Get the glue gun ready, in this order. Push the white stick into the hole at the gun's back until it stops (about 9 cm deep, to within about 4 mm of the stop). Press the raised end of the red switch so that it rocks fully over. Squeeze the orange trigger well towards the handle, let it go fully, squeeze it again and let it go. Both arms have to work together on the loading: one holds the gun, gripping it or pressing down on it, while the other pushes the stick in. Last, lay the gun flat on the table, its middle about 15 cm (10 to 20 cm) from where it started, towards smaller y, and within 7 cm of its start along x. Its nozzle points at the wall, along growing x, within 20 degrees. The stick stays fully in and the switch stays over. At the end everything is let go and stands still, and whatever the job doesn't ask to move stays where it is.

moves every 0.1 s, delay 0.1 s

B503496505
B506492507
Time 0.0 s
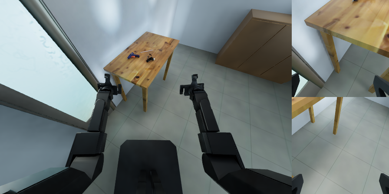C559 R575627352509553584599484500099e581605235 L437626351491550586599513503099e433606233

B509489508
B511485509
B512484509
B513484509
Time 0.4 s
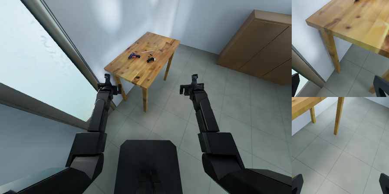C559 R575627352509553584599484500099e581605234 L437626351491550586599513503099e433606233

B513484510
B513484510
B513484510
B513483510
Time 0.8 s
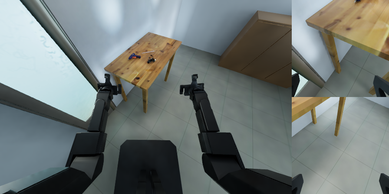C559 R575627352509553584599484500099e581605234 L437626351491550586599513503099e433606233

B513483509
B513483509
B513484509
B512484510
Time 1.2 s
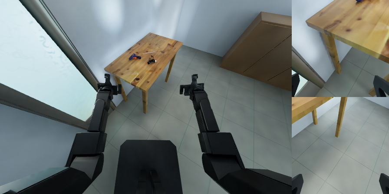C559 R575627352509553584599484500099e581605234 L437626351491550586599513503099e433606233

B512484510
B512484510
B513484510
B513483509
